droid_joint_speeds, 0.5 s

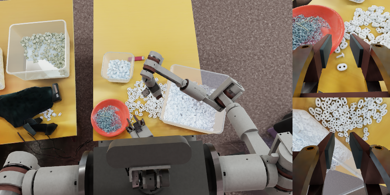R joints 148 -97 -141 -86 37 127 -59, 380 -53 162, 10 -13 -99, 86 50 2, 24. L joints -57 -108 163 -92 87 94 -82, 278 70 74, 69 32 -65, 40 -91 -2, 30. Camera 4 3 1302, 30 -1 -95, -6 -100 -1

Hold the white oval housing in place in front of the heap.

[0.01, -0.10, -0.09, 0.10, -0.07, -0.08, -0.23, 0.71, 0.09, -0.04, -0.09, 0.28, 0.29, -0.09, -0.29, 0.63]
